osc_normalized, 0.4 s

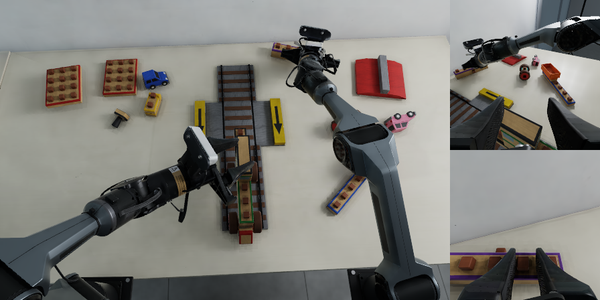R 675 -243 44, 82 -26 -51, -30 -95 1, 25. L 261 -2 210, 46 -85 -25, -88 -47 -1, 55. Camera -25 34 827, 43 -1 -90, -3 -100 0

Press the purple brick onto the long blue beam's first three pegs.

[-0.001, -0.001, -0.007, -0.003, 0.009, -0.009, 0.55, 0.000, 0.000, 0.000, 0.000, 0.000, 0.000, -0.12]
